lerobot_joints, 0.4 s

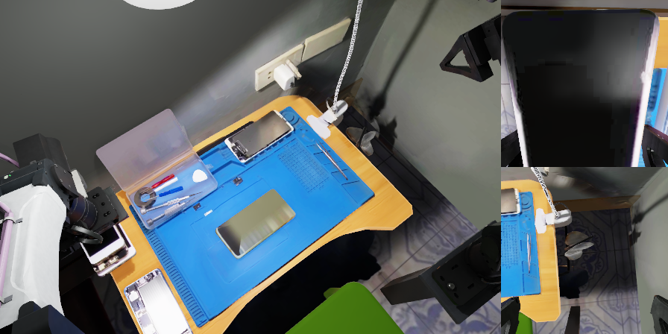R joints -13 75 91 -78 -6 -12, 280 -360 305, 48 -2 -88, 0 -100 2, 90. L joints -5 123 97 -58 -2 -9, 432 279 66, 10 3 -99, 8 -100 -2, 75. Camera 130 129 707, 36 -23 -90, -53 -85 0
{"right_j1.pos": -13.3, "right_j2.pos": 75.1, "right_j3.pos": 90.9, "right_j4.pos": -77.9, "right_j5.pos": -5.6, "right_j6.pos": -12.2, "right_grip.pos": 100, "left_j1.pos": -5.1, "left_j2.pos": 122.6, "left_j3.pos": 96.7, "left_j4.pos": -58.4, "left_j5.pos": -2.3, "left_j6.pos": -9.4, "left_grip.pos": 83}

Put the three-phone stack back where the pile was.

{"right_j1.pos": -13.3, "right_j2.pos": 75.1, "right_j3.pos": 90.9, "right_j4.pos": -77.9, "right_j5.pos": -5.6, "right_j6.pos": -12.2, "right_grip.pos": 100, "left_j1.pos": -5.0, "left_j2.pos": 123.1, "left_j3.pos": 99.4, "left_j4.pos": -58.3, "left_j5.pos": -1.0, "left_j6.pos": -8.0, "left_grip.pos": 71}
